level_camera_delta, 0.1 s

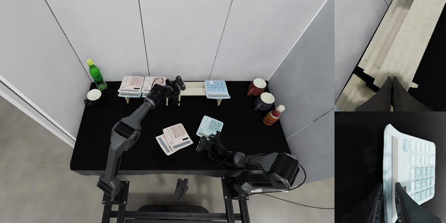R 229 955 371, -7 74 67, 33 -62 72, 15. L 56 853 624, 42 74 53, 43 35 -83, 0. Camera 985, -1 87 50, 100 1 0

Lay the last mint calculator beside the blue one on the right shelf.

R500493500500500500485 L499513498497500502500
